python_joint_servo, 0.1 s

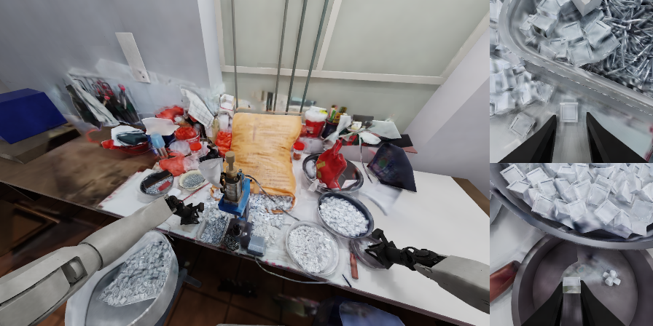R joints -10 -79 58 88 -60 -9 13, 433 -512 38, 47 27 -84, 50 -86 1, 19. L joints 36 51 -64 -67 11 8 53, 577 341 14, 9 -42 -90, -98 -20 0, 34. Torso joints -305. Base. Camera 159 58 833, 74 2 -67, 2 -100 -1
right.servo_j([-0.180, -1.380, 1.008, 1.544, -1.040, -0.151, 0.221])
right.gripper.move(0.019)
left.servo_j([0.633, 0.890, -1.115, -1.163, 0.191, 0.139, 0.919])
left.gripper.move(0.034)
torso.move(-0.305)
base.move(0.000, 0.000, 0.000)

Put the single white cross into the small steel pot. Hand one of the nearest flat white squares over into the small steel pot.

right.servo_j([-0.180, -1.372, 1.010, 1.536, -1.036, -0.148, 0.222])
right.gripper.move(0.000)
left.servo_j([0.633, 0.889, -1.114, -1.161, 0.191, 0.134, 0.921])
left.gripper.move(0.035)
base.move(0.000, 0.000, 0.001)
